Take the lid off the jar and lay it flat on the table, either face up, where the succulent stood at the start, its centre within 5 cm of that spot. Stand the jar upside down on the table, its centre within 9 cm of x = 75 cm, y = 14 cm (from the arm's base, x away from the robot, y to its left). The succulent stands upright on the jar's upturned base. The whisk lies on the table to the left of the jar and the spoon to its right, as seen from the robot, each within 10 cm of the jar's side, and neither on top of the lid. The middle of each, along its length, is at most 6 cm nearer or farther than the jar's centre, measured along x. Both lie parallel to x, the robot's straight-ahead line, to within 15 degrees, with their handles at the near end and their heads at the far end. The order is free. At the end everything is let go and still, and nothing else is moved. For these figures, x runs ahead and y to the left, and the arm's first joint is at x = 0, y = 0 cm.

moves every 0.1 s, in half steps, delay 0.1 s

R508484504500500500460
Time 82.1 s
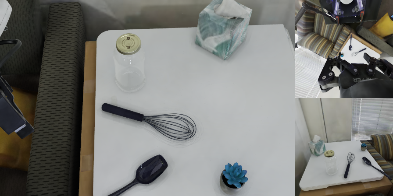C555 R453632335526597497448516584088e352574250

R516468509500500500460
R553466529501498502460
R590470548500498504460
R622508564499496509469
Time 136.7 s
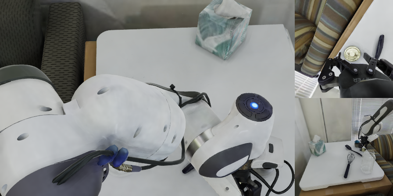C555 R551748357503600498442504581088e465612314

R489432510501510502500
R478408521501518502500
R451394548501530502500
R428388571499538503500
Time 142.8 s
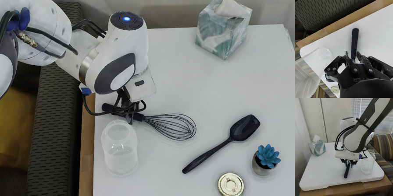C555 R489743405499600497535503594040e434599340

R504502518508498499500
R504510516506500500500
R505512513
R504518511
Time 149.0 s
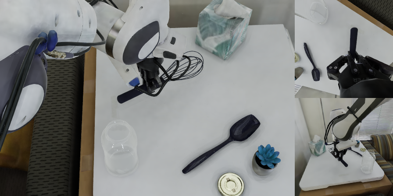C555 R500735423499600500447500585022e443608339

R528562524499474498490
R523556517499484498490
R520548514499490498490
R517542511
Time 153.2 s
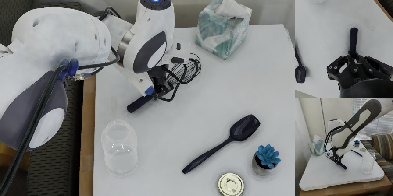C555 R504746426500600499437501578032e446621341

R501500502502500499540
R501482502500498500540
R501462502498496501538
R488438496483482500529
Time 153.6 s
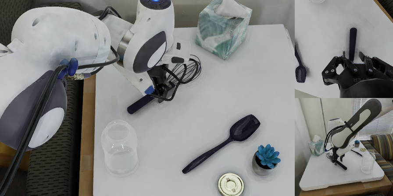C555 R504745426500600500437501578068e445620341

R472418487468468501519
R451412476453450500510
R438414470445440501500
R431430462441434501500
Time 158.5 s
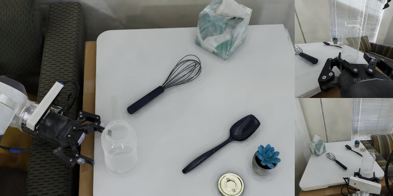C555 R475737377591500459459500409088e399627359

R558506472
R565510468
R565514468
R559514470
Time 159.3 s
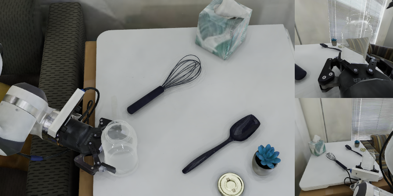C555 R488736371591498458458498409088e405627359

R505512496505498502500
R505512496505498502500
R505512496505498502500
R507510495
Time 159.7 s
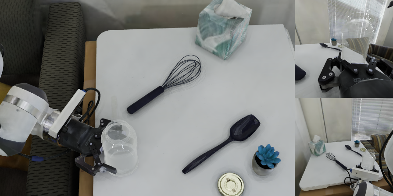C555 R488737371591499458458499409088e405627359

R505504496
R503502497
hold
hold
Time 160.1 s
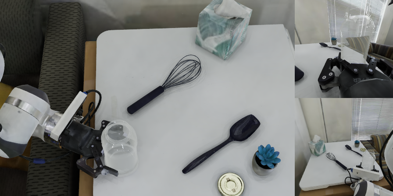C555 R489738370591500458458500409088e405627359

hold
R499498503
hold
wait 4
R500498500500500500460
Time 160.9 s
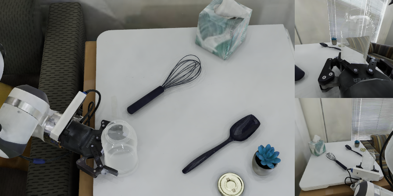C555 R489738370591500459459500409088e405627359

R500498500500500500460
R500500500500500500460
R500500500500500500460
R500500500500500500460
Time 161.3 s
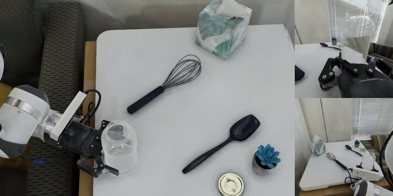C555 R489738370591500459459500409085e405626359

R500500500
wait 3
R500480500
R500460500504500499490
R503434503526496488490
R509410507546494481490
R516396515567490473490
R521390518578488469490
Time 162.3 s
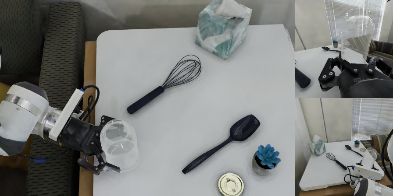C555 R491731372592499461462519409085e404621358

R528394519584488469490
R531402521589488469490
R534412522591488471490
R535418526593488470490
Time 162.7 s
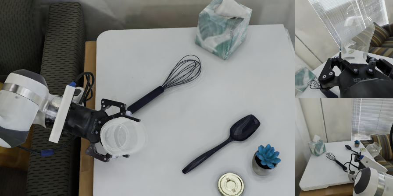C555 R496718376595500468475562426085e403611355

R538424527593488470490
R539428530594488472490
R540434532593486474490
R543436535594486476490
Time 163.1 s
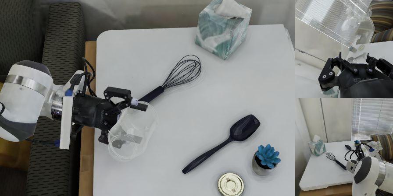C555 R502710381597500474490592463085e403605353

R544440537594488476490
R546442538596488477490
R549448542597488479490
R553454545596488482490
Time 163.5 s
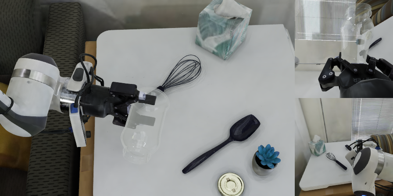C555 R508704386598500481502599511085e404602351

R558460547596488484490
R564466551597488486490
R569474554598488488490
R572480557598490488490
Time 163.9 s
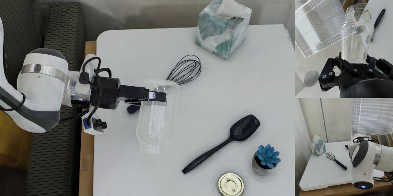C555 R515701392599501488506582557085e407601351

R573492559596490488490
R576504562594490489490
R571520559588490491490
R566532557580490492490
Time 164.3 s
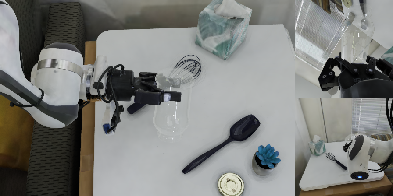C555 R523701398600502493505550586085e411602351

R557540550567492492490
R546542545559492493490
R535542536549494495490
R526540531541494496490
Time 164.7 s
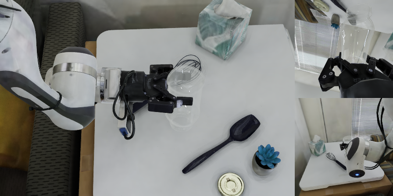C555 R530707403600502498502514599085e415610353

R522536524528496496490
R518532521519498495490
R517526517511500496490e536532500
R515520518505500496490e537528497
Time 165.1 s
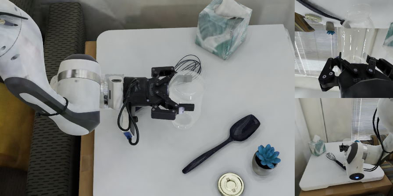C555 R530714404600502500500502600085e417615354

R516512513
R519502510502502495490
R516496509502502493490
R512496509502502493490
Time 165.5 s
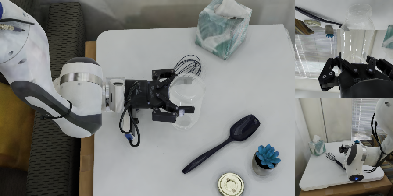C555 R531716405600503501499501600085e419616354

R510496509500502494490
R510496509500502494490
R510496509
R511496507
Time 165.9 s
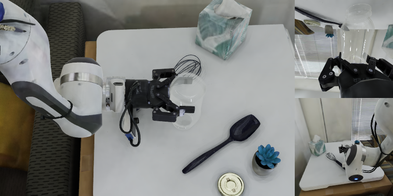C555 R531716405600502500500500600085e420617354

R510496505
R507496502
R503496501
hold
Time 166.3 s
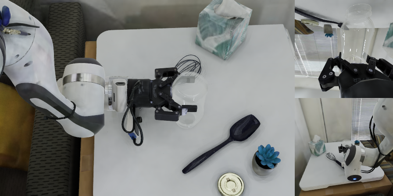C555 R533716406600500500500499600085e421619354

R496496501
R496496500
R497496499
R497496499
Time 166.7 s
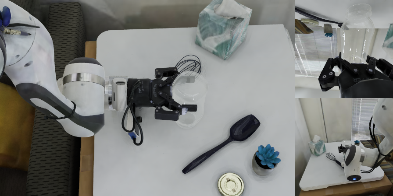C555 R532716406600500500500501600085e421619354

R497496499
R497496499
R497496499
R497496499
R497496499
R497496499
R497498499
R497498499
R499498498
R499498498
R499498496
R499498496
R499498496
R499500496
R499500496
R499500496500500500514
hold
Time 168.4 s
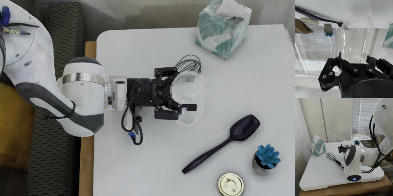C555 R532716406600500500500501600085e421618354

hold
hold
R499508498
R499512498
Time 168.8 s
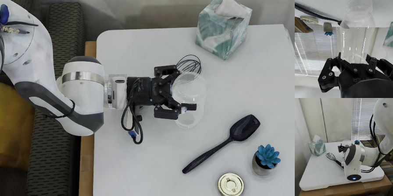C555 R532714406600499500500501600088e421618353

R499512498
R500510500
R501508502
R501508504
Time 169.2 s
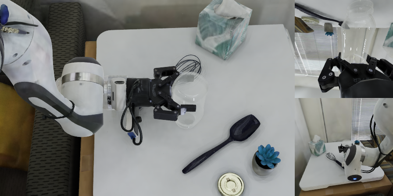C555 R532715405600499500500501600088e420617354

R482508502
R462508501
R423506499500502504500
R389504494498504505500
R375490473490512514500
R374476453483516519500e473406474
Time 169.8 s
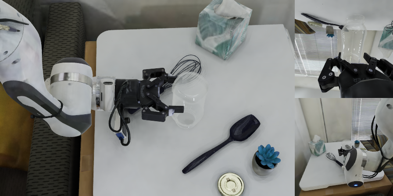C555 R522718406600502500500502600088e417615354

R399458416475522530500e494372449
R426444385470524539500
R470434360467524548500
R500434349466522557500
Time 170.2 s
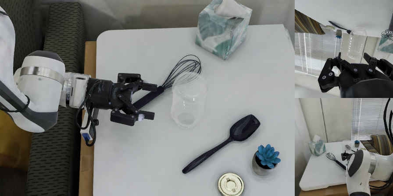C555 R506714394598515487510517598088e414601348

R539440356469516567500
R564444366471512572500
R587450389476506575500
R603456409481502575500
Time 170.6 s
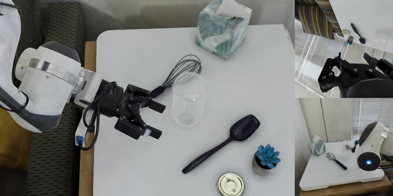C555 R515708375586543475509536593088e422584334

R613468435488494577500
R616478457492488576500
R590486484496488553500
R594494500502482551500
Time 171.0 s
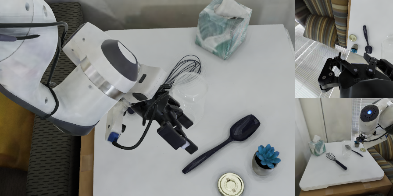C555 R531704364565571472493541591088e431577320

R562504513502484535500
R573510518505482543500
R568512516505484532500
R591522516511478541500
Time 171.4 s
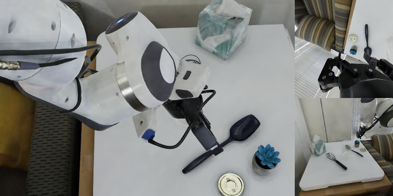C555 R539702364551583478479537591088e438578315

R579522513511480530500
R597530515516476537500
R579526513515480529500
R600540517522474530500
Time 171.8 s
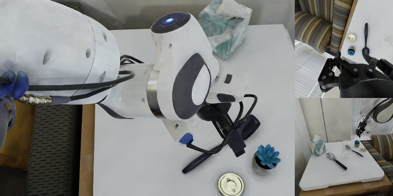C555 R547704364540591486466529590088e446582310

R619552516527466533500
R619572518532464529500
R617588512532464524500
R587594511527474516500
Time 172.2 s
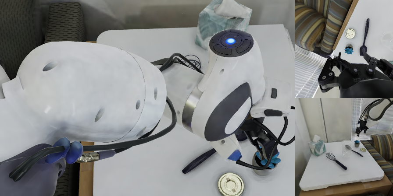C555 R562711365525597504447510584088e460593302

R559590517521480510500
R537562520515490505500
R525532523511494502500
R521508518509498501500
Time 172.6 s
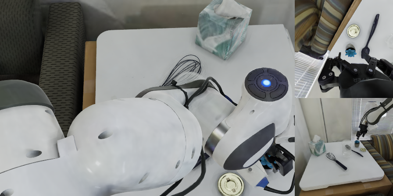C555 R566722366520597513440502580088e468604298

R521496510506500500500
R520496501
R516500498
R514504497
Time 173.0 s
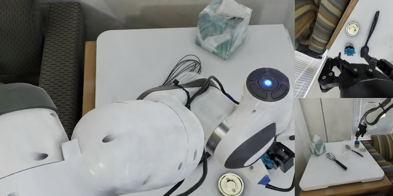C555 R568721367521597514440501580088e468606298

R508506497
R504506499
hold
hold
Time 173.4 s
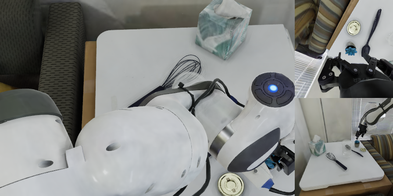C555 R569722366521597516440500580088e469607297

R497498503
hold
hold
hold
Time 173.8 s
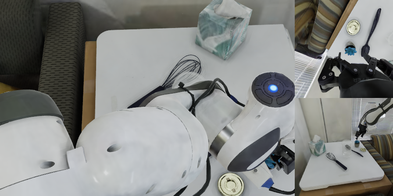C555 R569722367520597516440499580088e469608297

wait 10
R501498497
R500498496
R513510506
R523522515
R527552522
R531584527
R527602522
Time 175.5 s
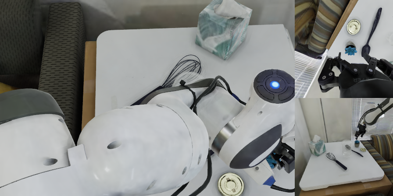C555 R570725368520597514440501580088e470611299

R525606516
R524588513
R525568510
R524544508502498495500
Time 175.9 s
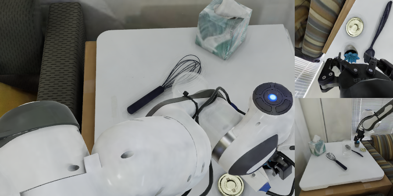C555 R570738370518597514441499580088e472620302

R524526506502498493500
R521516505502498493500
R518512504502498493500
R517512505502498495500
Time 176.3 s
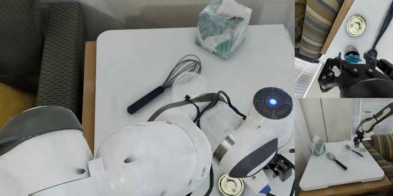C555 R572739370518597514441499580088e473623302

R514514503502498495500
R512514504
R508512505
R504506505
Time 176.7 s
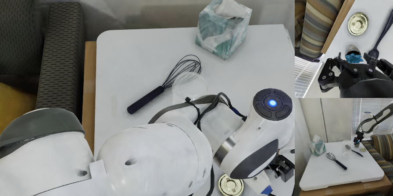C555 R573741370520597515440500580088e473625302

R501500504
R499496503
R499494503
R498496501
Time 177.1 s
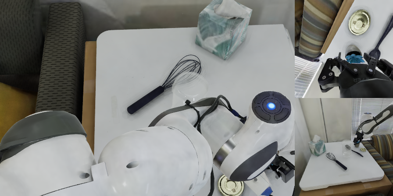C555 R574741370521597515440500580088e473626302

R497498499
R497500497
R496500495
R496500495
R497500497
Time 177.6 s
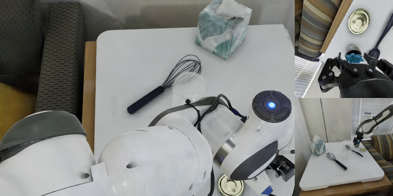C555 R574741371521597516440500580088e473626302

R495500498
R495502498
R493502498
R495500498
R496500500
hold
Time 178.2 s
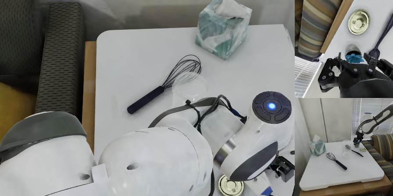C555 R573741371520597516440500580088e473626302

hold
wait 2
R499498498500500500460
R499498498500500500460
R499498498500500500460
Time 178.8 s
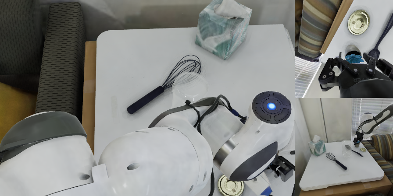C555 R573741371520597516440500580075e473626302

R499496498500500500460
R499496498500500500460
R499496498498500501460
R499498498498500501460
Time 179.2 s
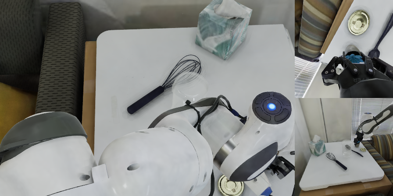C555 R573741371520597516440499580062e473626302

R499498498498500501460
hold
hold
hold
hold
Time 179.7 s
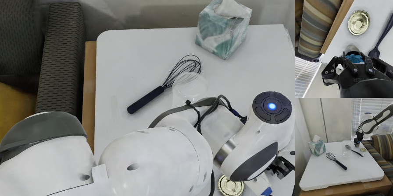C555 R573741370520597515440500580062e473626302

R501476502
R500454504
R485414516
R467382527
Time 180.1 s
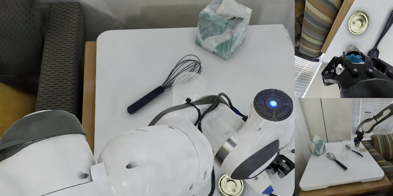C555 R573737371520597515439500580058e472622302

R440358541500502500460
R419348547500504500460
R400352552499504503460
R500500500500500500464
